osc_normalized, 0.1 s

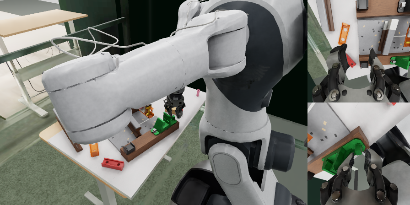R 201 4 82, 0 0 -100, -75 -66 0, 23. L 387 257 196, 38 -15 -91, -30 -95 3, 45. Camera -114 660 698, 44 -67 -60, -83 -55 0

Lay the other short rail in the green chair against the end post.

[0.009, -0.014, 0.070, 0.000, 0.000, 0.000, 0.64, -0.008, -0.083, -0.051, 0.000, 0.068, -0.028, 0.28]
